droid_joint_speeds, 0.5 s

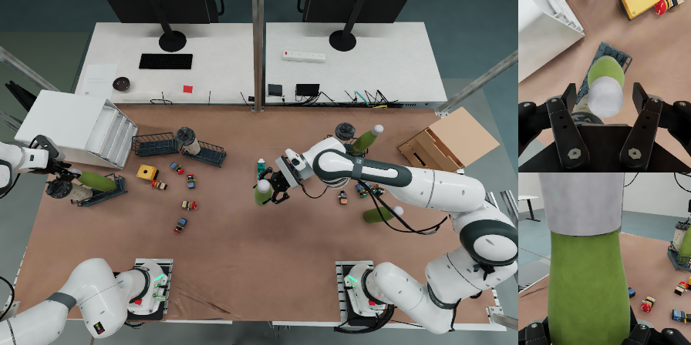R joints 139 -41 -92 -123 36 135 -106, 349 -14 351, -46 80 -38, 87 49 0, 70. L joints -56 -41 78 -122 37 113 47, 461 791 299, 12 -8 -99, -66 -75 -2, 67. Camera 181 -8 1168, 30 -1 -95, 0 -100 1

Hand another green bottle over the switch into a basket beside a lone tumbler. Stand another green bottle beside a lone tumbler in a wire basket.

[0.00, 0.00, 0.00, 0.00, 0.00, 0.00, 0.00, 0.65, 0.11, -0.03, -0.62, -0.14, -0.18, -0.21, -0.34, 0.23]
